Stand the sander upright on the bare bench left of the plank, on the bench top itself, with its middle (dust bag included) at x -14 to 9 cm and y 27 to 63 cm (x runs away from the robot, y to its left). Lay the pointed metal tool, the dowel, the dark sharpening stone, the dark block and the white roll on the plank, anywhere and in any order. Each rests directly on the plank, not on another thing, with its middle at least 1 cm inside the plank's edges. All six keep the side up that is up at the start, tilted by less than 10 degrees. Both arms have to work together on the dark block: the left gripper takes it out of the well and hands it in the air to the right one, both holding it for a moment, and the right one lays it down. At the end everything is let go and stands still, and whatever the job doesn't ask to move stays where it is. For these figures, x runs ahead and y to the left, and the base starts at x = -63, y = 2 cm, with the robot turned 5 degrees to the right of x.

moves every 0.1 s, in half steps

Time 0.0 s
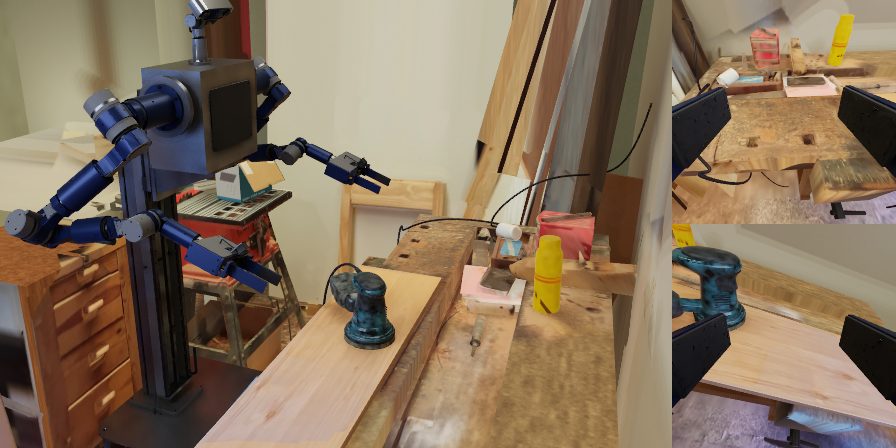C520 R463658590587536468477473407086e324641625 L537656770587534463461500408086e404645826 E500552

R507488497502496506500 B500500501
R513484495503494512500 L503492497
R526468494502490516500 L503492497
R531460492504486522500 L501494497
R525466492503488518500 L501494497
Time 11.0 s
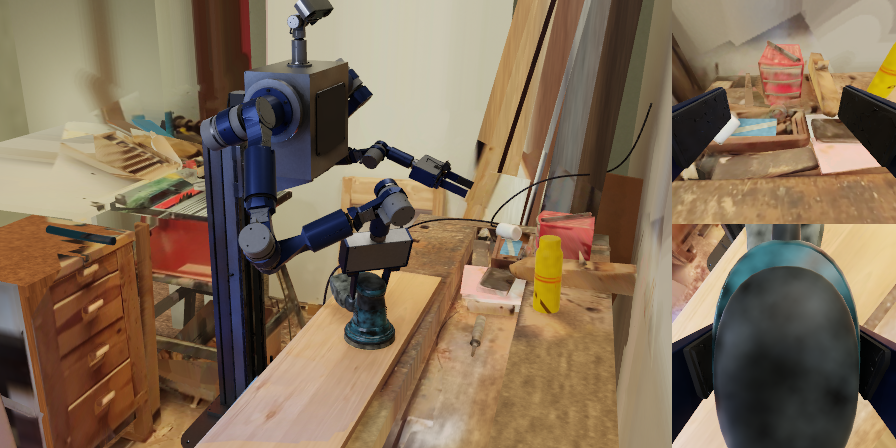C520 R517676615490593536596500528067e464629563 L603656760587534466464500407086e470644815 E500552

hold
R501480504 L503504501505504502500
R503458507 L503508503508508504500
R515458539500506500490 L508516504514516508495
R528466571502510499490 L510524505521522509495
R538480601502512499490 L513530506526528512493
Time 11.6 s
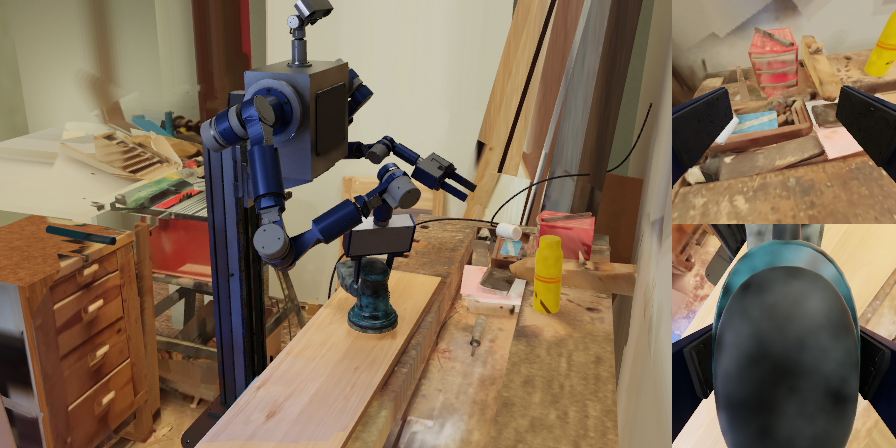C520 R519670622491593536597501523067e470630566 L604660761581542460454506412083e480643828 E500552

R543492616501514497490 L515536507529530515494
R544494624501514497490 L519540510534534517492
R542496625502516499490 L519542512539538518493e668388612
R545494626502516499490 L519542512539540518491e671368588
R545494626502516499490 L519544512539540518493
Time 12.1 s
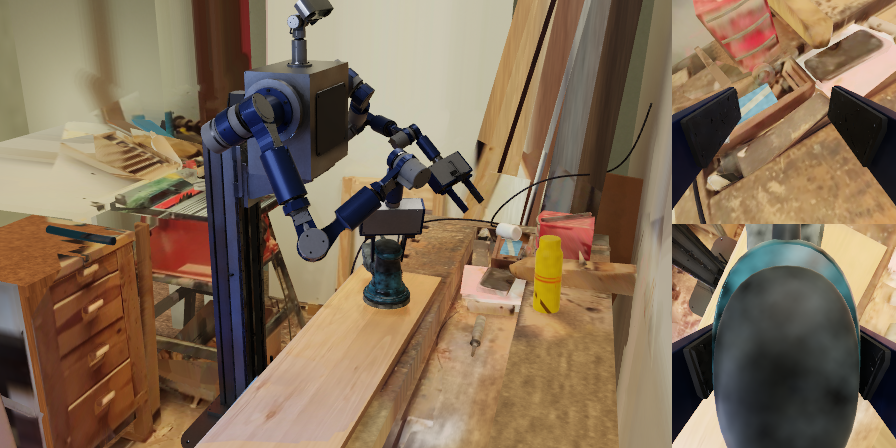C520 R532669656497593537600500506067e487635591 L609672764555570455423521439069e523618856 E500552

R544494624502516499490 L520544514537540518491
R544494624500514500490 L523542515537540518492
R545494626499514498490 L525540514539538518491
R543494627501516497490 L529532515538536516493
R542494625502516499490 L527528505534538517491
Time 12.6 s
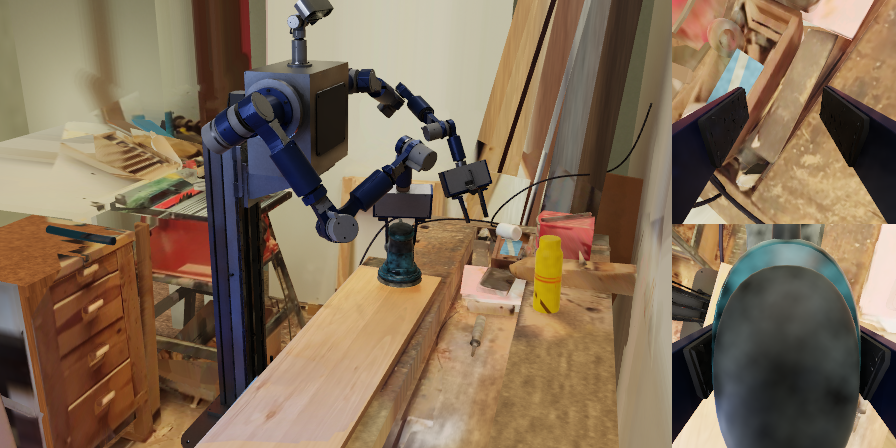C520 R544670688503593536600500490067e497633617 L614685769526592470404520480055e555598851 E500552

R542492625502516499490 L527532503532538518492
R543492627502516499490 L522536502532536518491
R545492626502516499490 L520538503534534517493
R544492624502516499490 L518544502529528515493
R542492625502516499490 L515548501522524513495
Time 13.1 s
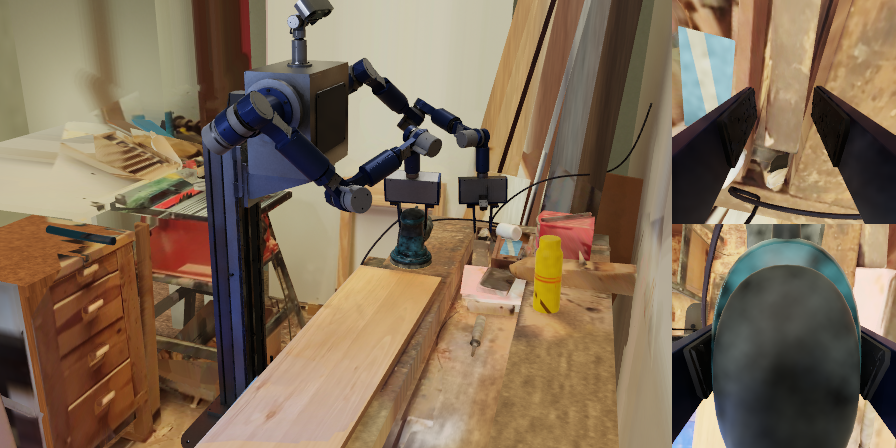C520 R555670716508593535597500476067e502623640 L618696771506600492401507512043e569607832 E500552

R533514601502512499490 L509550501516518509500
R525534578502510499490 L506548498511512507500e503544450
R511542541 L502540499505508502500e492542467
R502534516 L497532499
R500518504 L498516501
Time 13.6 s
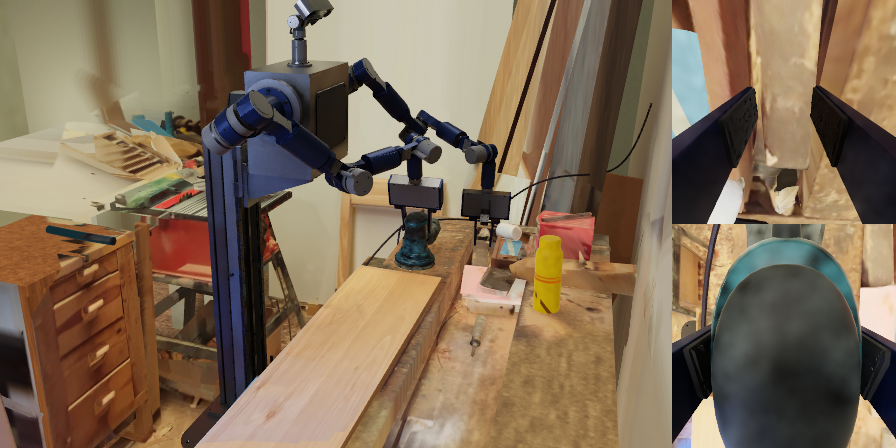C520 R560679731511593535595500469067e502615653 L619707772500600500403500523041e570615821 E500552

R501502504 L500504500
R501496504
R501496504
R501496504
R501496502
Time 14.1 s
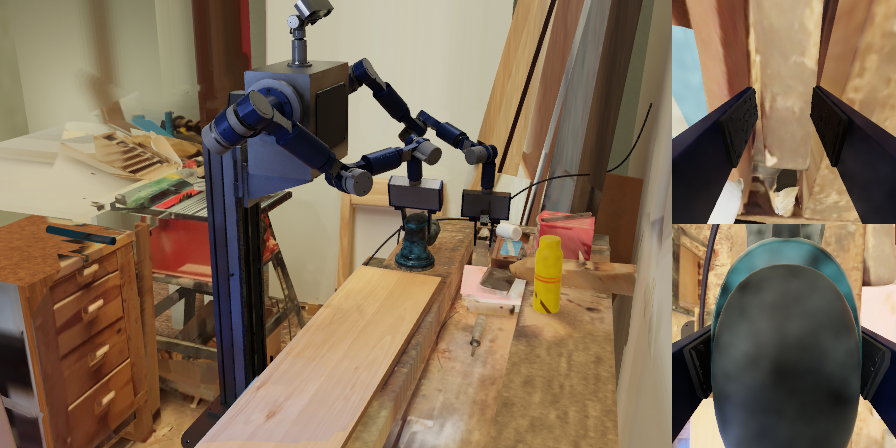C520 R560679732511593535595500469067e502615653 L619708772500600500403500523041e570616821 E500552

R501496502
hold
hold
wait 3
R501504502
R500510500
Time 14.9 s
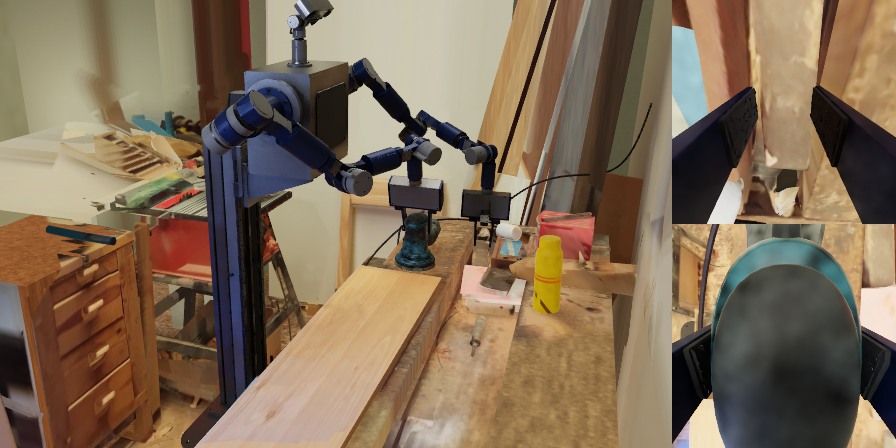C520 R560679732511593535595500469067e502615653 L619708772500600500403500523041e570616821 E500552

R500510500
R500508500
R500504500499500498520
R498500501500500500520
R500500500500500500512
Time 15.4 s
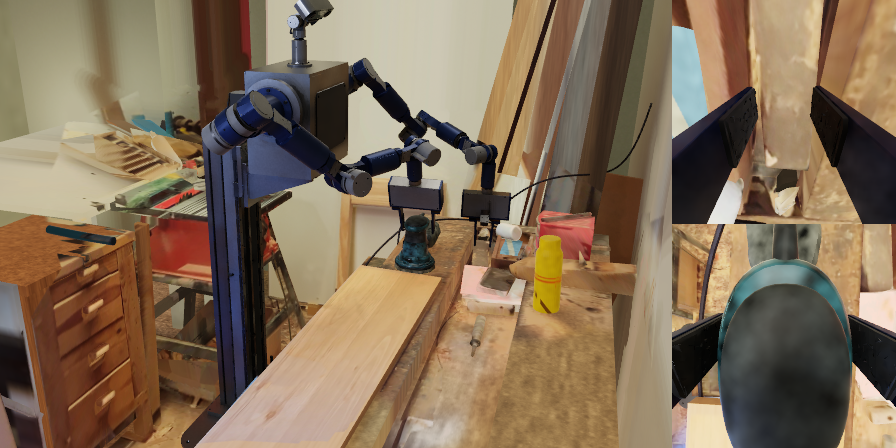C520 R561679733512592536595500469086e502615653 L619708772500600500403500523041e570616821 E500552

R499504496
R499504496
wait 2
R498488494 L498502494501500502519
R497476491 L495504487501500502519
R498468488 L497508491500500500506
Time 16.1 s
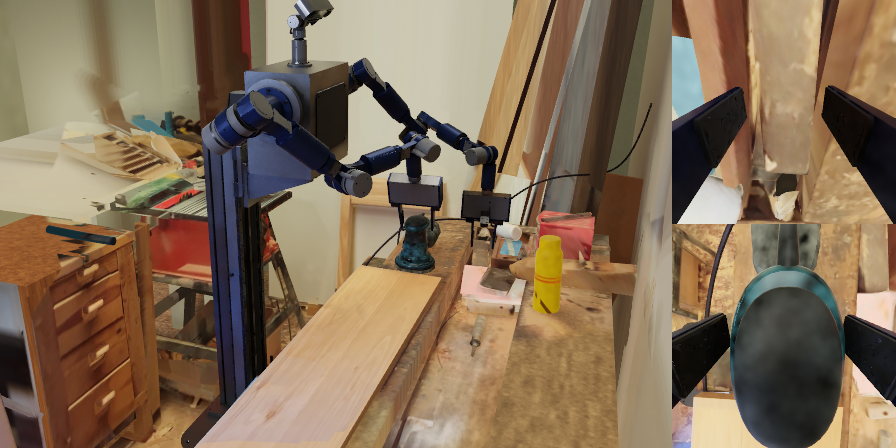C520 R560677732512592536595499469086e502616653 L619708770499600500403499523060e571616820 E500552

R494464485 L499512498
R494456483 L500518500
R495452481 L499522498e491522488
R496456482 L498526501e489524487
R496464484 L498528501
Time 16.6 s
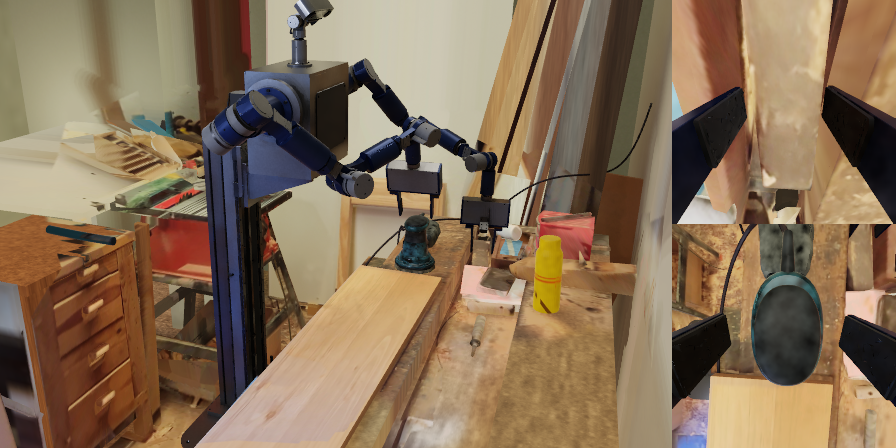C520 R558665728512592536595500469086e503616650 L619714770499600500403499523060e569620818 E500552

R498472488 L498524501500500500490
R498476490 L499518498500500500490
R498486494 L500510500500500500460
R499496498 L500504500500500500460
L500502500500500500460
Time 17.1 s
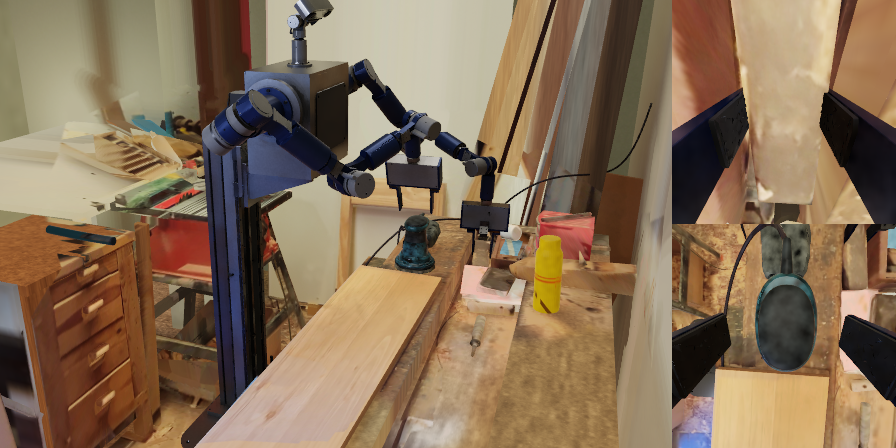C520 R558661726512592536595499469086e503616649 L619717770499600500403499523049e568621817 E500552

L500502500500500500460
L500500500500500500460
hold
R503500490 L500482500500508500490
R504498482 L500464500500514500490
R506498470502500499500 L498440501500514500490
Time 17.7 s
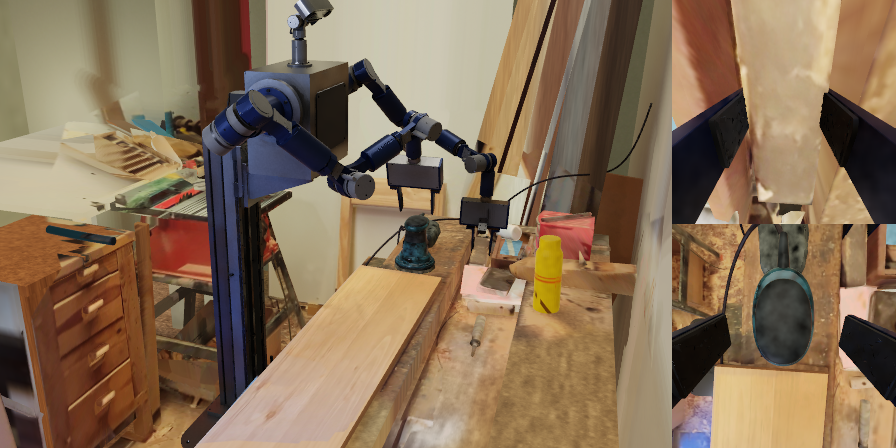C520 R558661723512592537595500469086e504617647 L618712770499600500404499529049e569620818 E500552

R509500462 L499422503500510500490
R512502451502500499500 L491418486
R513500442504502499500 L484420468
R517502430504502499495 L470440430
R519502425504502499495 L459460402
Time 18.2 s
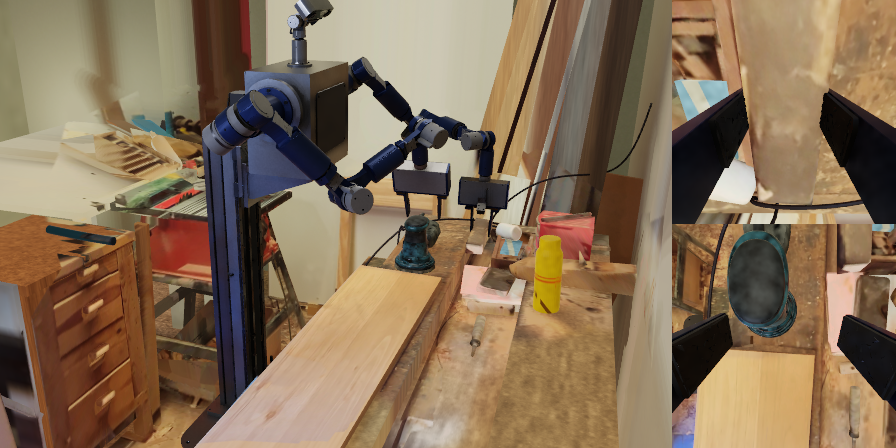C520 R562660709514591539595499468083e504623637 L613694760499600501405499531049e572615817 E500552

R518500423504502499500 L454468387e507534421
R518502421504500499500 L456468386e503536409
R519502418504500499495 L453468383
R519502418504502500495 L453468385
R518500421504502500500 L453466385
